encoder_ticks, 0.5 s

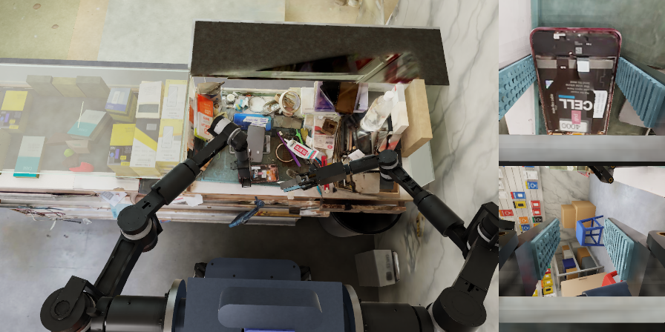R joints -31 49 -61 156 73 -26, 397 -93 164, -23 92 -32, 7 -31 -95, 41. L joints 16 105 -23 97 -75 47, 486 44 12, 0 -7 -100, 100 9 0, 71. Camera 79 39 1330, 32 0 -95, 3 -100 1
1692,2605,1351,3825,2880,1758,41,2232,3247,1792,3152,1197,2578,71

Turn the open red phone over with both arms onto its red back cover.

1692,2605,1351,3825,2880,1758,42,2195,3170,1655,3136,1170,2480,65
